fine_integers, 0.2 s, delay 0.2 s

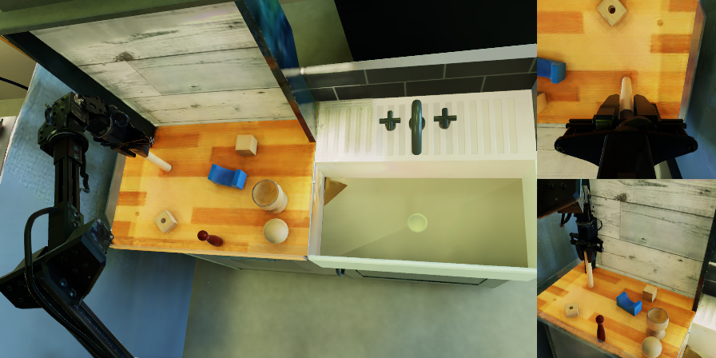R 383 234 193, 0 -1 -100, -5 100 -1, 15. Camera 162 -243 792, 27 34 -90, 14 -94 -31
38324,23400,19340,-821,31371,-194,1468

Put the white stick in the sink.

38546,23046,23455,-810,31344,-170,0
